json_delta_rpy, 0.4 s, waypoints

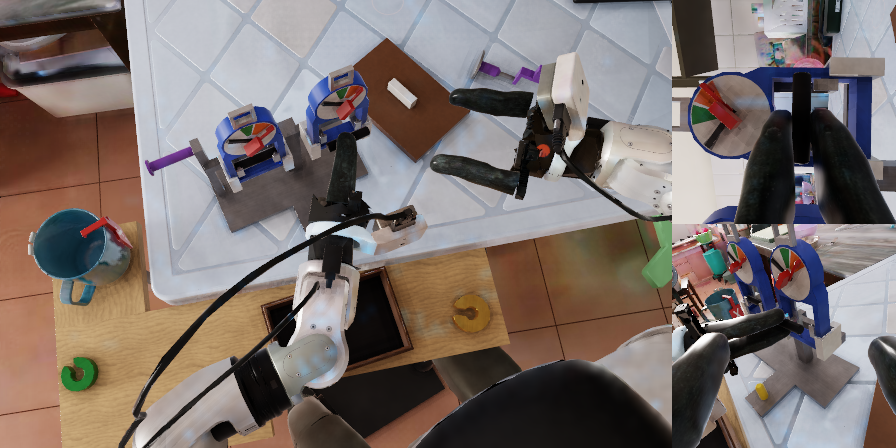R 258 -166 214, 75 65 -15, 61 -76 -24, 74. L 315 -85 167, 76 -64 -5, -3 4 -100, 9. Camera 141 43 680, 21 -13 -97, -54 -84 0

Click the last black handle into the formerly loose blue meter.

{"right": {"position": {"x": -0.1, "y": -0.2, "z": 0.6}, "rotation": {"roll": 0.1, "pitch": -0.1, "yaw": 0.0}, "grip": 0.91}, "left": {"position": {"x": 12.6, "y": -0.7, "z": -0.4}, "rotation": {"roll": 0.1, "pitch": 0.0, "yaw": 0.1}, "grip": 0.00}}
